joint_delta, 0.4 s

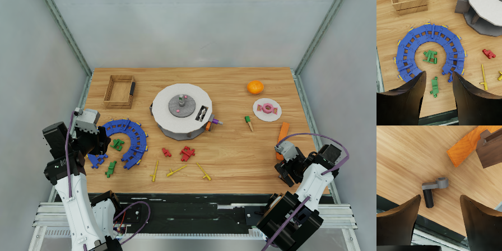R joints -45 56 32 -53 -28 -82, 158 -389 55, 46 18 -87, 62 -76 17, 67. L joints 27 41 50 -48 33 25, 224 328 216, 82 -19 -54, -23 -97 -1, 43. Camera -142 -3 941, 50 2 -86, 2 -100 -2

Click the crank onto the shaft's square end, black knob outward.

R483541524476471456501 L500500500500500500501
